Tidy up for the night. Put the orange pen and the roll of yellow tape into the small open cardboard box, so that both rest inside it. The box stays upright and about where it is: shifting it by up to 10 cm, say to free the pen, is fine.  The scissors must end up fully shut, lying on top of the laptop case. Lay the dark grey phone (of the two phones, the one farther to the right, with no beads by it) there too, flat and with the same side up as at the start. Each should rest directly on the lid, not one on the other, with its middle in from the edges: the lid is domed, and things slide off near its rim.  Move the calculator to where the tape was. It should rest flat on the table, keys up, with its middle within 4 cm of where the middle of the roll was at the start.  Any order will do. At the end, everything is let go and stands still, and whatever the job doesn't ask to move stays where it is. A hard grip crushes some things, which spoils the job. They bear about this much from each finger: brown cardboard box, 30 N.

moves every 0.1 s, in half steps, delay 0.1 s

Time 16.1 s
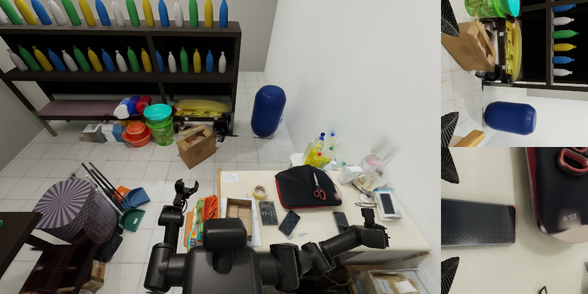C547 R701789354503586552600500494095e617745302 L452776430515526595599499485095e439772285

hold
hold
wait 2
R505524515500504500500
R510546531500508500500
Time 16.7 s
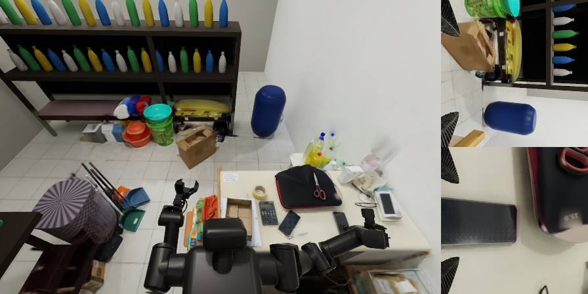C547 R702790354504586551600499493095e617745302 L452776430515526595599499485095e439772285

R502556537
R497554537
R498540528
R499526521
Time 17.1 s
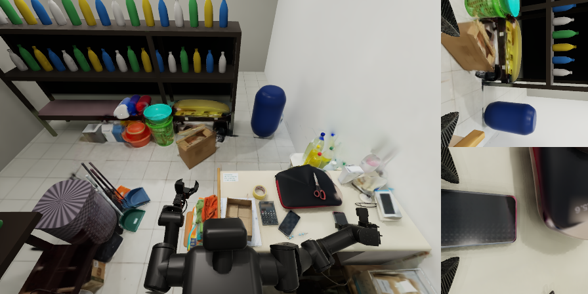C547 R703801359505586551600499490095e617744305 L452776430515526595599499485095e439772285

R501500506500500500465
R497484495501500502465
R500484496502500499469
R501498497500500500483
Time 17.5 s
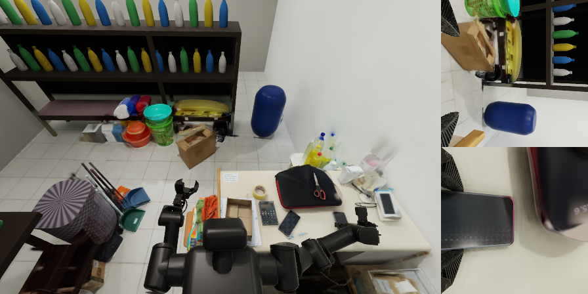C547 R703801360505586551600500491077e618743306 L452776430515526595599499485095e439772285

R498500501500500500484
R501498502500500500484
hold
Re503502492
Re501502493
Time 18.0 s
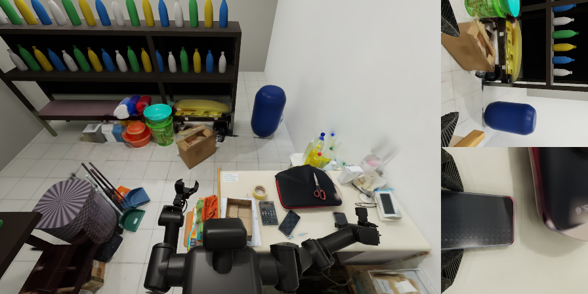C547 R703801360504586551600500491077e618743305 L452776430515526595599499485095e439772285

R504500494
hold
hold
hold
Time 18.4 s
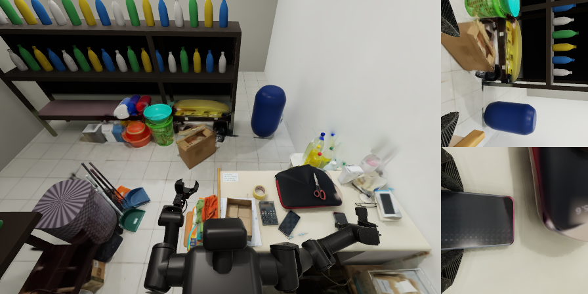C547 R703801360505586551600500491077e618743305 L452776430515526595599499485095e439772285

R498470501
R497440504
R493404514503500496490
R486380522
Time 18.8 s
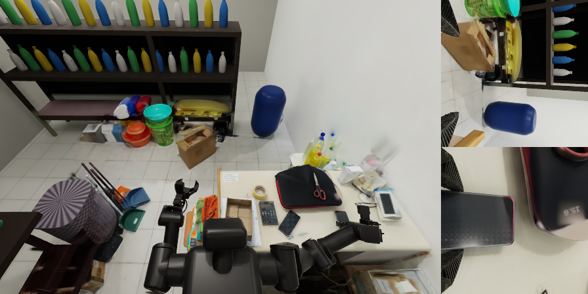C547 R702793360504586551600501490077e618743305 L452776430515526595599499485095e439772285

R469380539505498496490
R458388551505498496490e508488503
R438408571e504492505
R428426573500496496490
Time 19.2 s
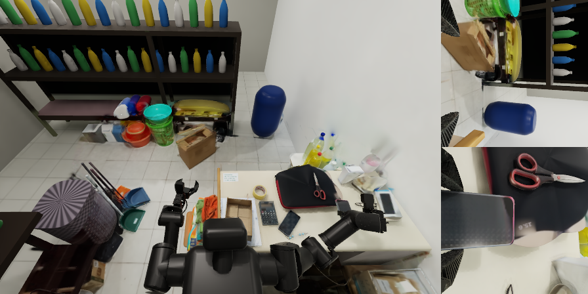C547 R694769368505584554599500490077e618741307 L452776430515526595599499485095e439772285

R414448589503496496490
R411468588497496495490
R402490597
R402496601503496496490
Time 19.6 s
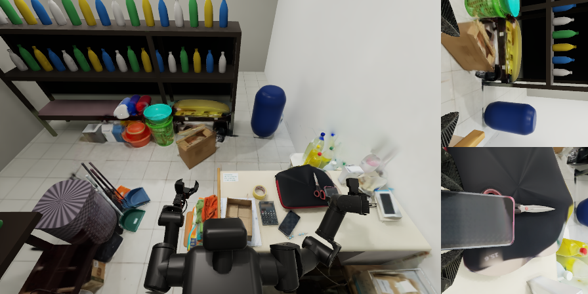C547 R677760386507584554600498491077e618740309 L452776430515526595599499485095e439772285

R398516603504496498490e466508545
R395530602504496500490e458512546
R406548591504496498490
R408562587504496500490
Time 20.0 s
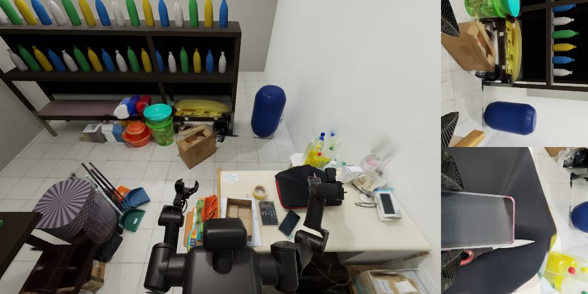C547 R659764405508582556600496491077e611742318 L452776430515526595599499485095e439772285

R430572562503496501490
R451574541504496503490
R478558515
R487546501
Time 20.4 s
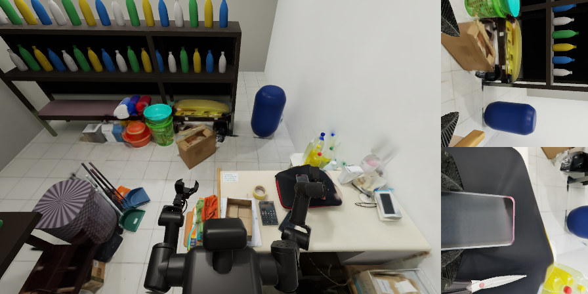C547 R648777416508581558600495493077e599748324 L452776430515526595599499485095e439772285

R497522499498500501516
R495510498498500501516e485504505
R496504500500500500514e486504507
R490508502502498504507
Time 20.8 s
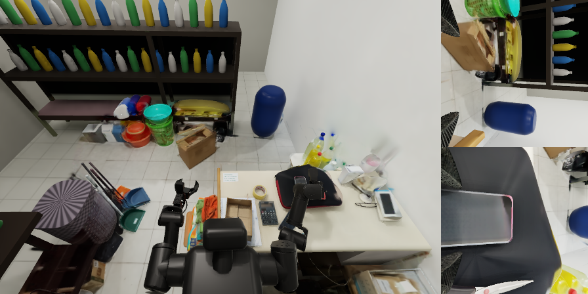C547 R648780416508581558600495493088e596750323 L452776430515526595599499485095e439772285

R494506501
R497506499
hold
hold
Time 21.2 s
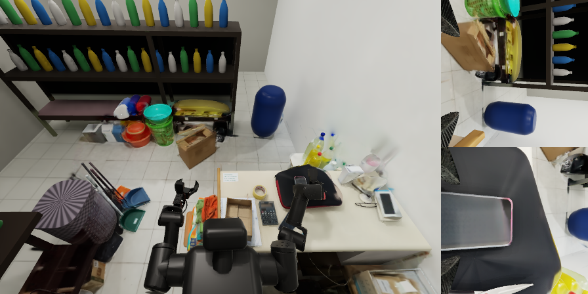C547 R647781417507581559600496494092e595750324 L452776430515526595599499485095e439772285

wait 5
R498482501496496497500
R496464500496494495500
R489462505490480487500
R480472505484468481500
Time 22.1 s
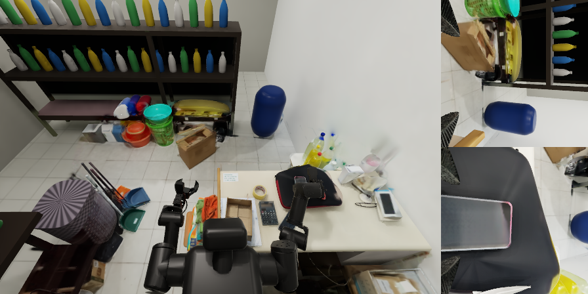C547 R646778416506583556600494499092e597748324 L452776430515526595599499485095e439772285

R451478503477456475487
R425478504473446471487
R396482509474442472480
R382482511476444476485
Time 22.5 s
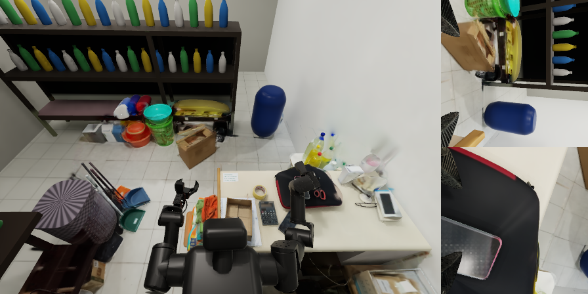C547 R633774417503590543592480534082e603744324 L452776430515526595599499485095e439772285

R374486513477444480483e538448515
R374488513478444482489e545428525
R387488509479446479485
R380488512479444483489
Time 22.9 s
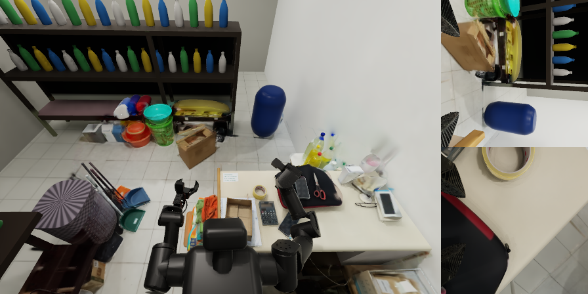C547 R606773419500596527568480571063e608735328 L452776430515526595599499485095e439772285

R376494514477438489482
R388494515477436489487
R415500511480444494490
R443502509483450497495
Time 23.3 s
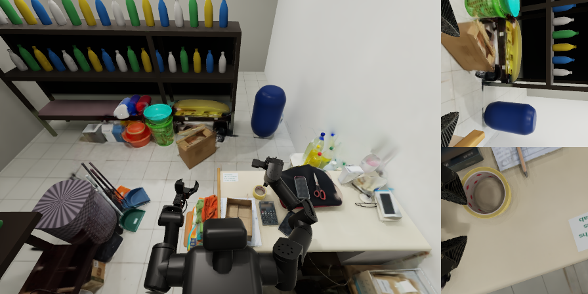C547 R582774420499600510528491596045e605726337 L452776430515526595599499485095e439772285

R473506504487462500500e494466520
R486508502489470501500e501462515
R506498504496486497500
R506494504
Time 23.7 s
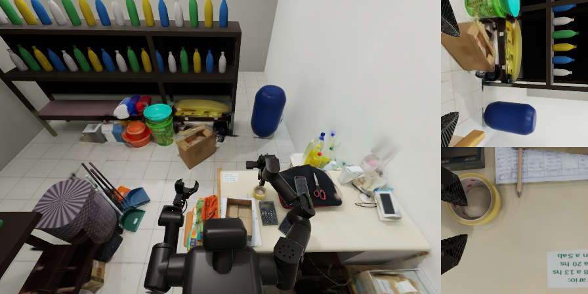C547 R575776421498600500501500600042e602721341 L452776430515526595599499485095e439772285

R503496501
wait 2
R505520502
R508540503
R507562497
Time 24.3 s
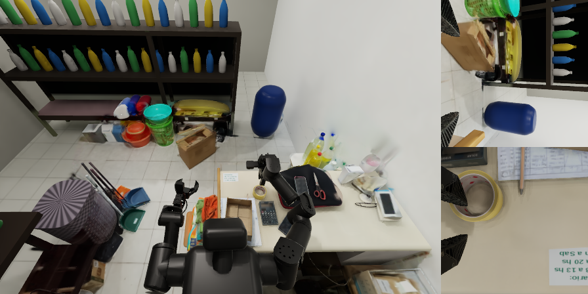C547 R576778422498600501501499600042e602721341 L452776430515526595599499485095e439772285

R502568495e499508498
R499564494e498502501
R507550497
R506522499499502498483
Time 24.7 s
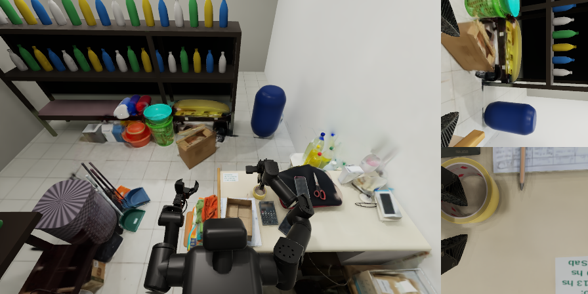C547 R576790422498600501501499600042e602723340 L452776430515526595599499485095e439772285

R500506496497500499483
R497498499498500501462
R498498501500500500470
R498498501500500500482e504486503
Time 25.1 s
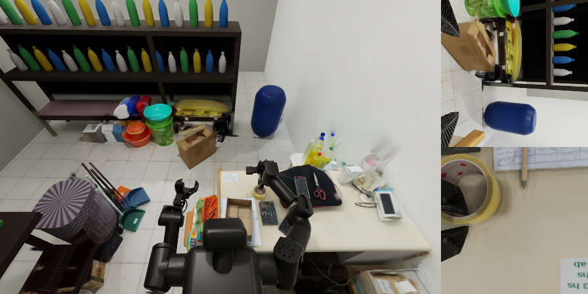C547 R577792422499600500502500600014e602723340 L452776430515526595599499485095e439772285

R498500501500500500490e504486503
R504498500499498498490
R502498499500500500490
hold
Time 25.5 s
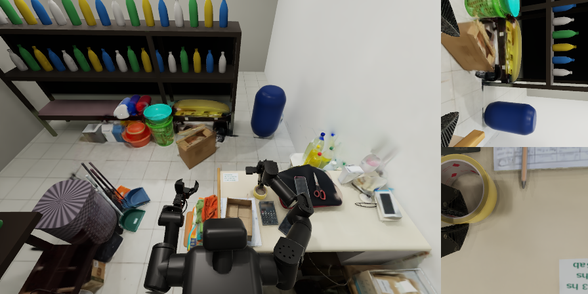C547 R577792422499600500501500600010e602722341 L452776430515526595599499485095e439772285

hold
hold
hold
hold
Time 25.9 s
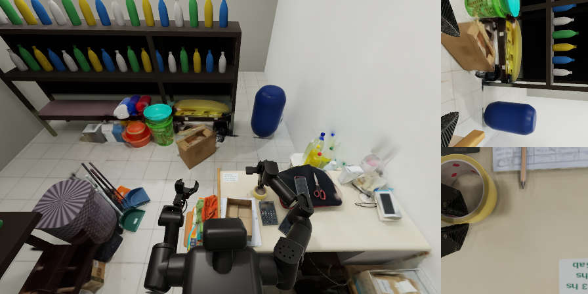C547 R577792421498600500501500600010e602721341 L452776430515526595599499485095e439772285

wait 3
R500474500
R500446500
R494412496502496499490
R489394490502492499490
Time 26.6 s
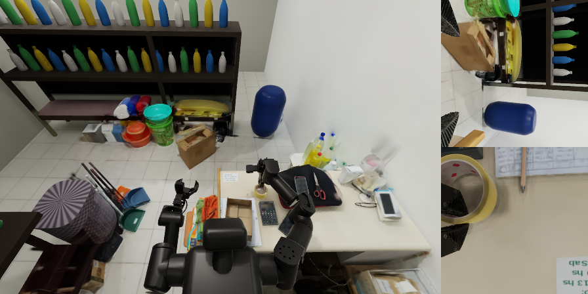C547 R576785420499600499501501600010e604719341 L452776430515526595599499485095e439772285

R469392472503488501490
R455398455503488501490e530444493
R439416436502486499490e529446491
R437424426503486496490
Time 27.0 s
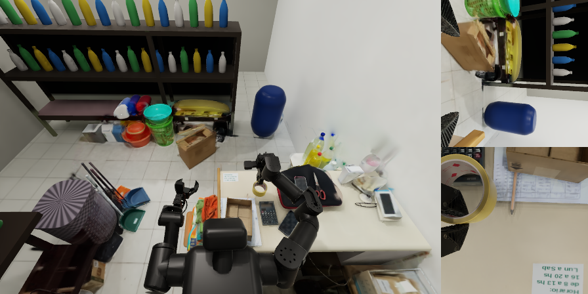C547 R569765412498600499494501600010e608710340 L452776430515526595599499485095e439772285

R424444414502486499490
R420458409502488499490
R419468408502486499490
R417472408502486499490
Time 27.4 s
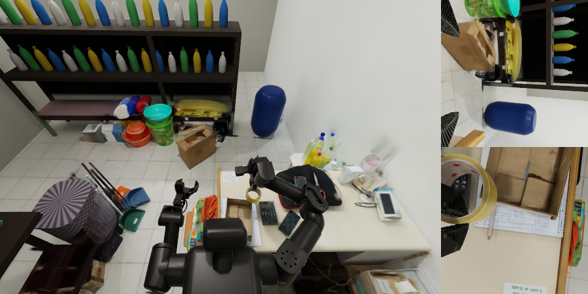C547 R553755394498600499486501599010e610702340 L452776430515526595599499485095e439772285

R413486404502486499490
R410494403502484499490
R418508410499482498490
R427518419499482498490
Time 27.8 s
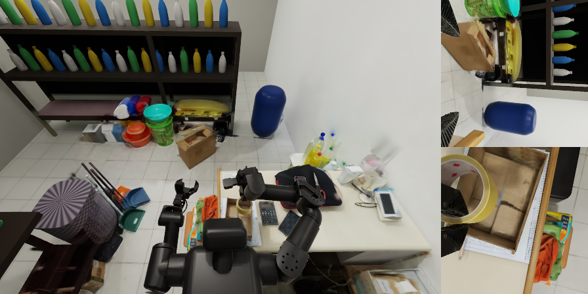C547 R536753375498600500478500597010e605697344 L452776430515526595599499485095e439772285

R448530441500484500490e464492521
R463538460500484500490e477498513
R483518483502492499490
R494506492
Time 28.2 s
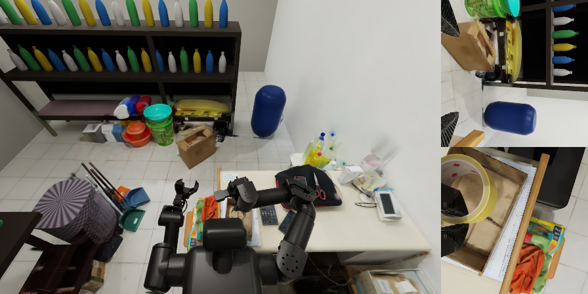C547 R527758365498600500468500595010e599696348 L452776430515526595599499485095e439772285

hold
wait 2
R505526496
R512552492
R514584487
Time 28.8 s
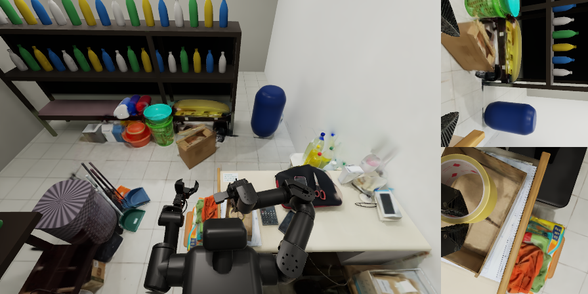C547 R527761364498600501467499594010e599698348 L452776430515526595599499485095e439772285

R507600492
R504600489e501552493
R502590490e500546491
R502560495
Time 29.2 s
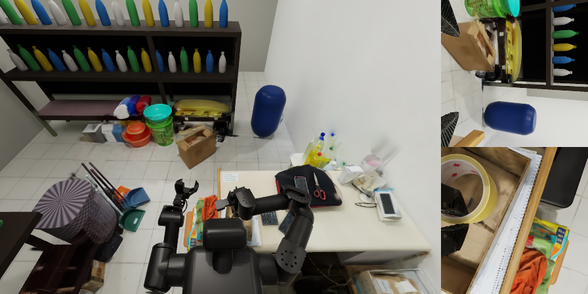C547 R528779364498600501467499594010e600708346 L452776430515526595599499485095e439772285

R501544493
R499520498498500501519
R500508496497500499519
R499500498500500500515
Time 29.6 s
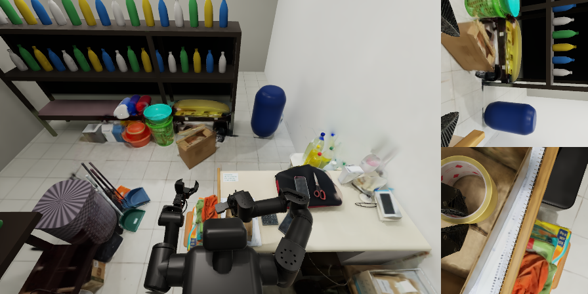C547 R528787363499600500467500594017e600713345 L452776430515526595599499485095e439772285

R500500500500500500506
hold
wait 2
R500470500
R500438500
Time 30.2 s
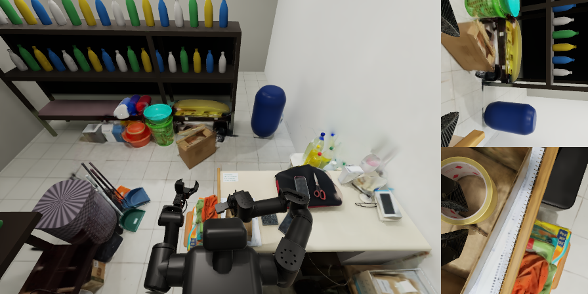C547 R528786363499600499467501594027e600711345 L452776430515526595599499485095e439772285

R498402505
R499386507
R502418519505482502500
R508456527507464501500
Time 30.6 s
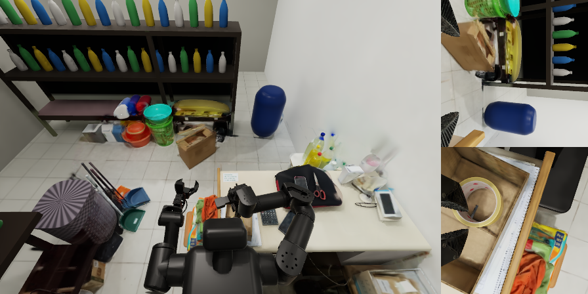C547 R528769363499600499464501593027e601702346 L452776430515526595599499485095e439772285

R535480546506452499500
R551486571506446499500e569466450
R573498600508444498500e563474451
R585504621510440498500
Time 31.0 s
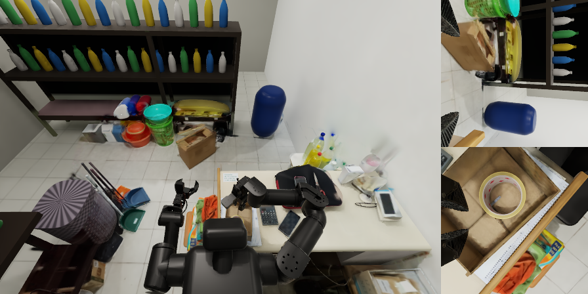C547 R533764373498600502431497572027e611697340 L452776430515526595599499485095e439772285

R592522627509436496500
R598534633508432494500
R586546612506432493500
R575554593506434493500
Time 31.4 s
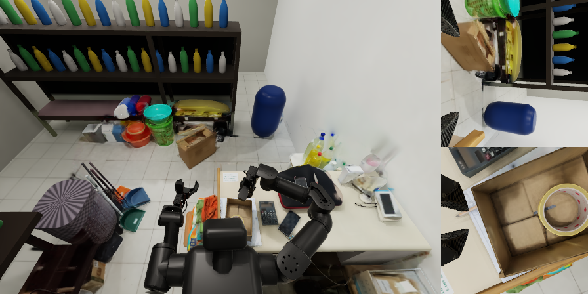C547 R547767394498600508408495539027e615696336 L452776430515526595599499485095e439772285

R550556559503446492500e468522526
R529548528501460493500e473522522
R501526506500480500500
R496506502
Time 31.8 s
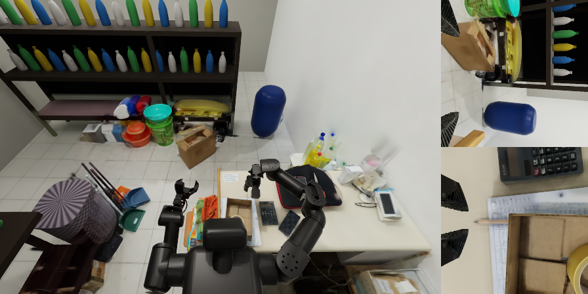C547 R555777404500599510400499505027e610699340 L452776430515526595599499485095e439772285

hold
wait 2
R497524504
R496546506
R498564501
